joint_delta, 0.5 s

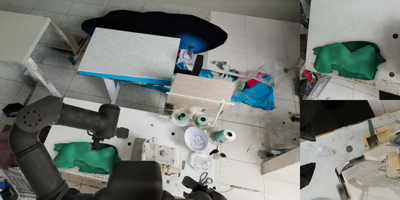R joints 57 -23 -7 -135 36 29 56, 113 -266 126, 16 29 -94, 87 -49 0, 44. L joints -131 27 -132 -131 87 76 -13, 324 255 372, 4 39 -92, -100 4 -2, 95. Camera 31 -49 1401, 46 2 -89, 4 -100 0

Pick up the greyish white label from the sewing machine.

R448511554550529523481499
